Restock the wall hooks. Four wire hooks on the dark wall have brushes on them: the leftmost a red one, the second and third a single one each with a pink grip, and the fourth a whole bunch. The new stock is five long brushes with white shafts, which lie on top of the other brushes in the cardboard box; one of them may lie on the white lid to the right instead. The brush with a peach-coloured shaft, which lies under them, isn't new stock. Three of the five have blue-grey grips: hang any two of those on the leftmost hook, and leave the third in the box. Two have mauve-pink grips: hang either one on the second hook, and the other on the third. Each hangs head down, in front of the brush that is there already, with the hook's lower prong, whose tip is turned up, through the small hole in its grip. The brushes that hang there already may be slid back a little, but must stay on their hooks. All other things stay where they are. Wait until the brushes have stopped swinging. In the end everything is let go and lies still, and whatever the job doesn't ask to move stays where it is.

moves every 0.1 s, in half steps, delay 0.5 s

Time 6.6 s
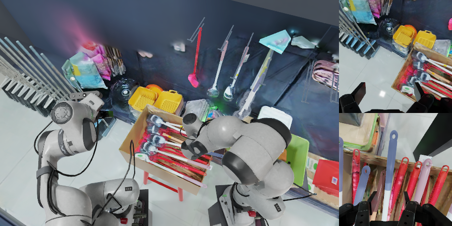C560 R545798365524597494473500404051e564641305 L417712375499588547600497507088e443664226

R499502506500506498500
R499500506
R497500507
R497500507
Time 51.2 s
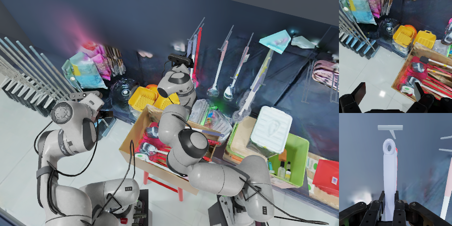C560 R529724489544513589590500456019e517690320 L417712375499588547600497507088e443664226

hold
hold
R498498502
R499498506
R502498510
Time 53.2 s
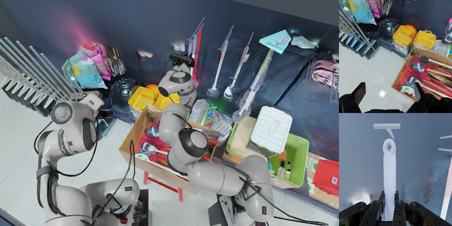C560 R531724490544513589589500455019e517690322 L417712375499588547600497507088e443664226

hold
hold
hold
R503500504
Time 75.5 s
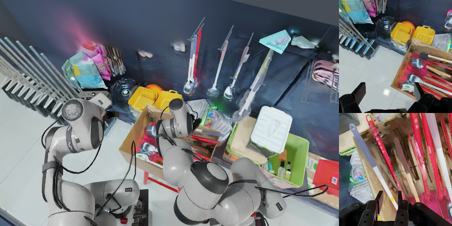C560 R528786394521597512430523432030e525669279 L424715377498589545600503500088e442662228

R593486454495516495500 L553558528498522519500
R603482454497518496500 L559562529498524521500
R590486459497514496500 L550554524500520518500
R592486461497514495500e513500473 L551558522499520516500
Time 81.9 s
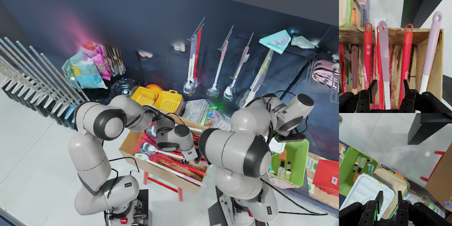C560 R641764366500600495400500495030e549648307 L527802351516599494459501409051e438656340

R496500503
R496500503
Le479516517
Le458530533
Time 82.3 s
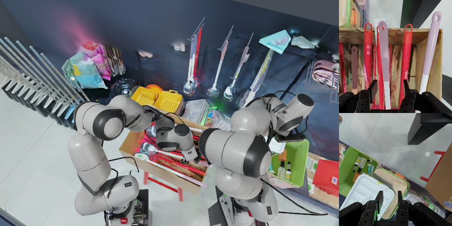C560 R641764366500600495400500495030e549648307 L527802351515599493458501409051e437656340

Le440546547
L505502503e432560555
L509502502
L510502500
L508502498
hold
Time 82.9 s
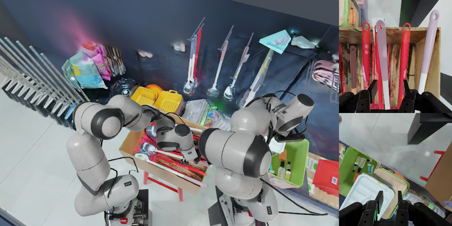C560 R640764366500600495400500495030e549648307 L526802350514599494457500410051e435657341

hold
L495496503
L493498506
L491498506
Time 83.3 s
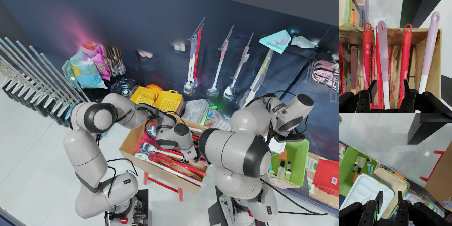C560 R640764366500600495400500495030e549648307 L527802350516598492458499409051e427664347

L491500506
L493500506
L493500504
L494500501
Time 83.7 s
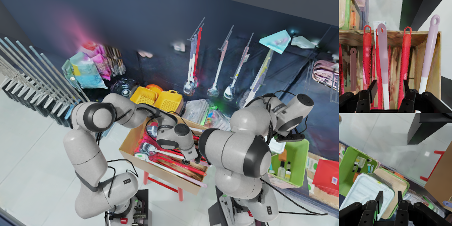C560 R640764366500600495400500495030e549648307 L528802350516598492458499409051e427665348

L496500499
L497502495
L498502492
L500502492
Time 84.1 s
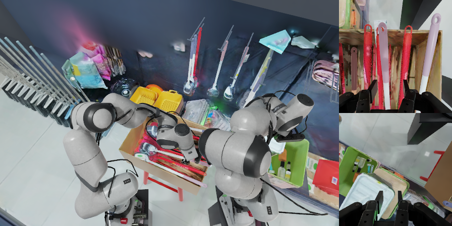C560 R640764366500600495400500495030e549648307 L528802350516598493458500409051e427665348

L511506496500498498493
L522510500502496498493
L544522503505496497487
L563532510507496496492
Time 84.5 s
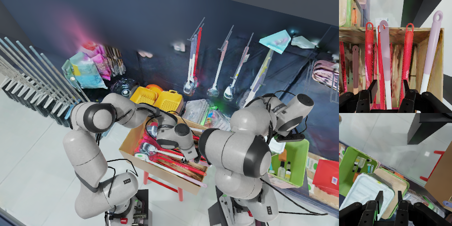C560 R640764366500600495400500495030e549648307 L527802351515599494458501409051e427664347

L560526512507496494494
L555536511503496495500
L545542509501498494500
L535542509
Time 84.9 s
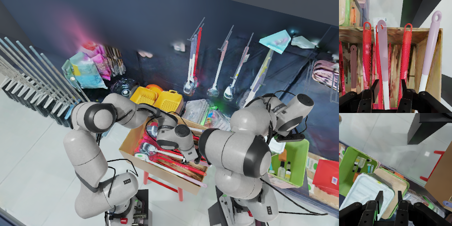C560 R640764366500600495400500495030e549648307 L527803350515599494459501409043e429664348

L529546502497498495500
L526544499495498495500
L524542497495500495500
L524536495493500495500
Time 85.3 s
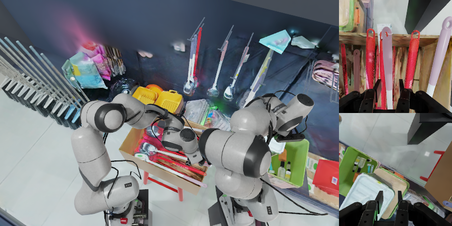C560 R640764366500600495400500495030e549648307 L533806351514599499461505408036e436665349

L522534496493500495500
L522534496493500495500
L520536496495500495500
L519532494495500495500
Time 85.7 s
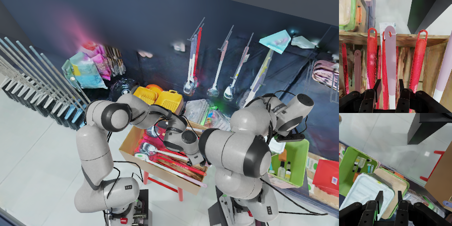C560 R640764366500600495400500495030e549648307 L535811352514599501461507408036e440668351

L519530492495500495500
L519528492493500495500
L519526492493500495500
L517522492493500495500
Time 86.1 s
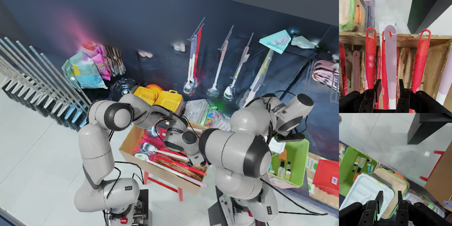C560 R640764366500600495400500495030e549648307 L536813352514599501461506408036e442670353

L517520492495500495500
L515520493495500495500
L515520493495500495500
L513518493495500497500
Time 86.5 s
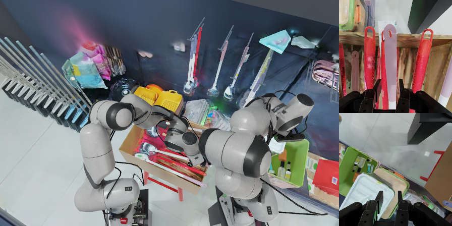C560 R640764366500600495400500495030e549648307 L536815352515599501461506408036e442672354

L511514494
L507506496
hold
hold
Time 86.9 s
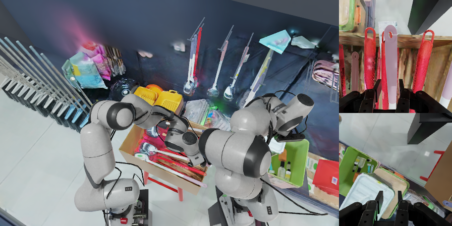C560 R640764366500600495400500495030e549648307 L537816352516599500461506408036e443673355

L496496503
L496496503
L496496501
L496496501
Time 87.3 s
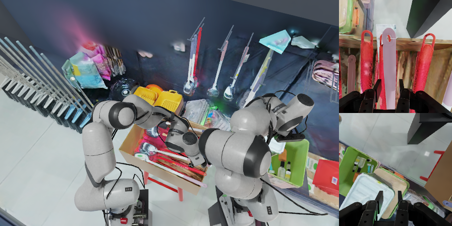C560 R640764366500600495400500495030e549648307 L538818351517599498462504408036e443676356

L496496501
L496496501
L496496501
L496496501
L496494501
L496492501
L496494499
L495494497
L497496495498500500464
L496496493498500500464
L498498490498500500467
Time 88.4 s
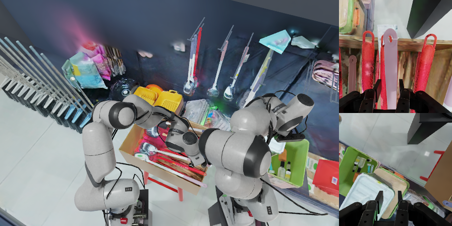C560 R640764366500600495400500495030e549648307 L538818352517599498462505408036e443676356

L496498493498500500477
L497498495498500500481
L497498496498500500481
L497498496498500500481
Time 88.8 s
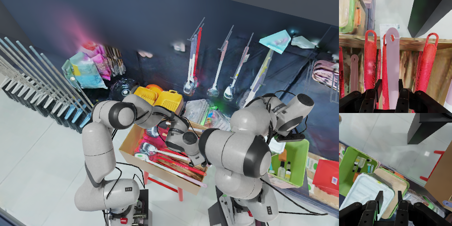C560 R640764366500600495400500495030e549648307 L538818352517599499462506408028e443675356

hold
hold
hold
hold
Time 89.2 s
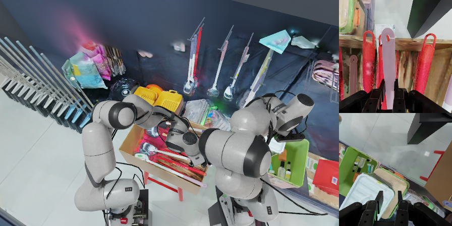C560 R640764366500600495400500495030e549648307 L538818352517599499461506408019e443675356

hold
hold
hold
L498492502503498495490
L497482507507494493490
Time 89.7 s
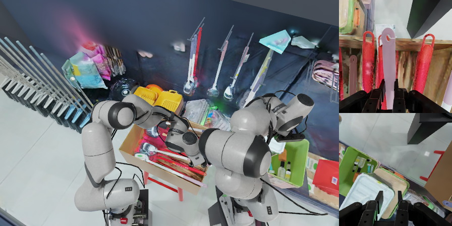C560 R640764366500600495400500495030e549648307 L538817351517599499461505408019e443675356

L497464517515488485490
L497450527526480476490
L497442537534474475490
L496440542539472474490
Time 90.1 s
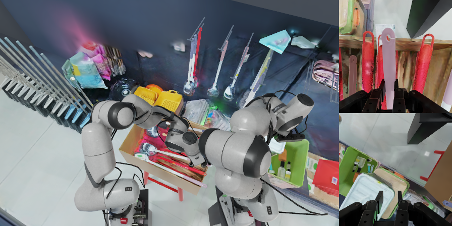C560 R640764366500600495400500495030e549648307 L538817351517599498461505408019e443674356

L499440547540468475490
L505440552542466475490
L504442560542462477490
L507444564544460477490
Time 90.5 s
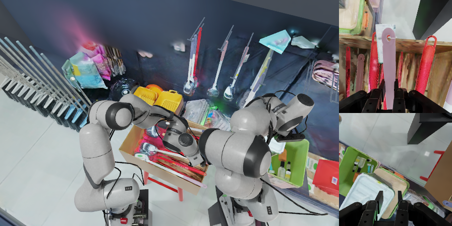C560 R640764366500600495400500495030e549648307 L538812354525596508469516406019e441670352

L508444568544460477490
L510442567544460477490
L512440569544462477490
L514438571545462479490
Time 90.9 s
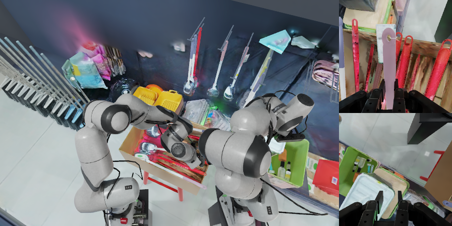C560 R640764366500600495400500495030e549648307 L537806359532591528484534407019e441664347

L518436570545462479490
L522436569545462479490
L524434569545462481490
L522434567543460483490
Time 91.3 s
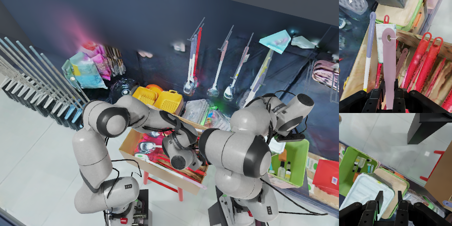C560 R640764366500600495400500495030e549648307 L536799368529579554508554416019e442660344

L522436567541460483490
L522440569540462486490
L526454558532470487490
L528468547524476489490
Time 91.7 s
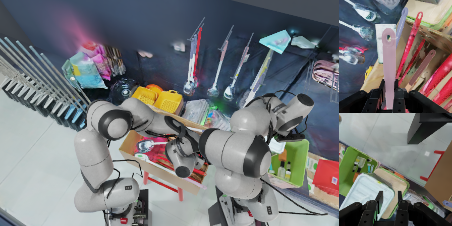C560 R640764366500600495400500495030e549648307 L534794377521566572525567430019e445659342

L527486533512484489490
L527496523506490491490
L526502519503494493490
L526502515503496493490
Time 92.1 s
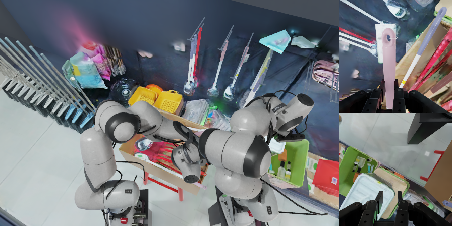C560 R640764366500600495400500495030e549648307 L533785385509549587539579452019e452659341

L525502513503496493490
L527502513503496493490
L525502511503498495490
L520504506
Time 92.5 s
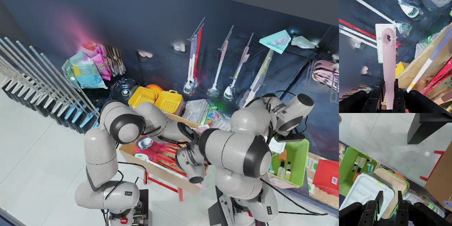C560 R640764366500600495400500495030e549648307 L533782388503543590544581460019e456660341

L511504504
L505502503
hold
L500496502
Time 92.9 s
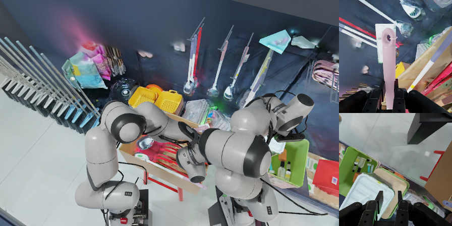C560 R640764366500600495400500495030e549648307 L534782389502542591545580461019e457661342

L500494502
L500494500
L498496500
L498496500
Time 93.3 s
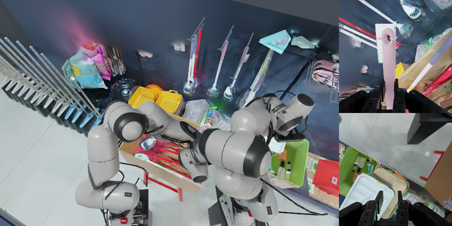C560 R640764366500600495400500495030e549648307 L536783389502542591547580462019e458663343

L496496499
L496498499
L496498499
L498486498504502499490
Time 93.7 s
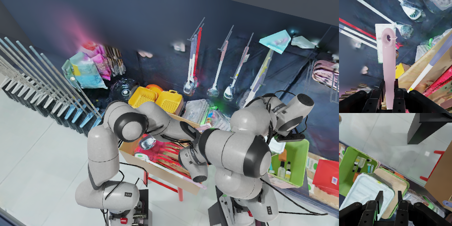C560 R640764366500600495400500495030e549648307 L536783390503542591546580462019e458663343

L499474496508502500490
L503438495519506502490
L509408492527508503490
L515368495537514501490
L518342496543518499490
L516328509542522495490
L510324518541524492490
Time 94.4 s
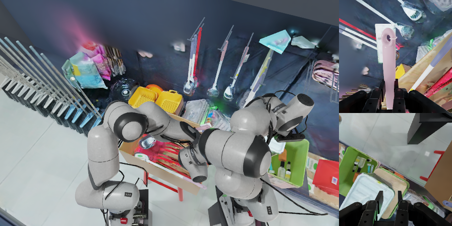C560 R640764366500600495400500495030e549648307 L536782390503540592546581463019e458663343

L503328536534526485490
L500338549525528483490
L499350566516528476490
L501356575509528474490
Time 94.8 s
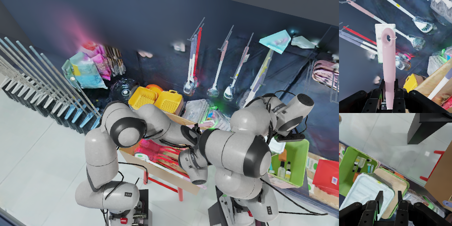C560 R640764366500600495400500495030e549648307 L540766391508525596545585474019e457656336

L509374582499528467490
L520384588493526465490
L528408588484522462490
L533430591478518464490
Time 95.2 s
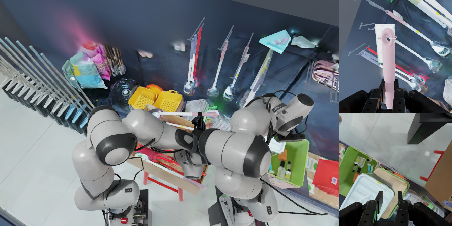C560 R640764366500600495400500495030e549648307 L543742397522508597551584481019e453645318

L532456577477514468490
L537474582473512469490
L542488587468510466490
L541496581469508470490
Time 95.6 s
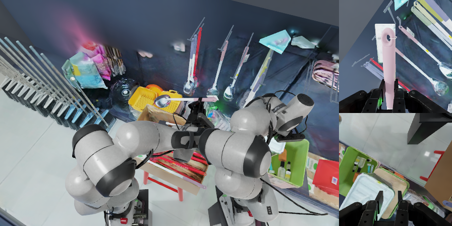C560 R640764366500600495400500495030e549648307 L543726410536503593561575474019e453639299

L545504591467506468490
L549510598465504468490
L550510594465504468490
L553514597465502470490
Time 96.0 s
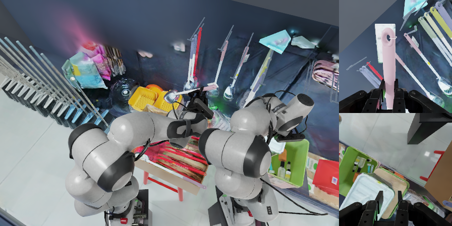C560 R640764366500600495400500495030e549648307 L546718420544505590569563463019e451640303

L557520601468500472490
L561522600468500472490
L564526603468496474490
L562528606466494474490
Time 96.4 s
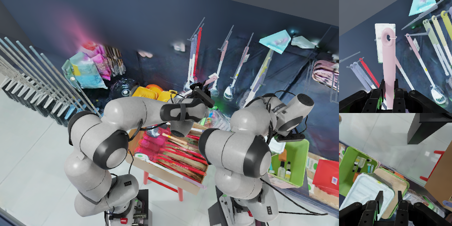C560 R640764366500600495400500495030e549648307 L550718431546510588576547455019e445643318

L560530604467492476490
L552526585472494481490
L546524576476492482490
L540520567478492484490
